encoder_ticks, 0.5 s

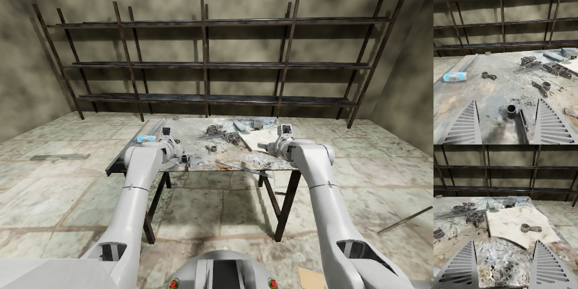R joints -67 0 1 -102 -1 -56 0, 513 -245 139, 89 -2 -45, -2 -100 1, 119. L joints 68 1 1 -102 1 55 -1, 512 224 133, 89 -1 -46, -2 -100 -3, 119. Base. Camera -237 26 589, 86 0 -51, 0 -100 -1
1281,2049,2059,886,2037,1416,2048,119,2819,2056,2061,890,2061,2678,2035,119,0,0,2048

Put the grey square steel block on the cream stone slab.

1281,2049,2059,886,2037,1416,2048,119,2819,2056,2061,890,2061,2678,2035,119,24,-2,2048
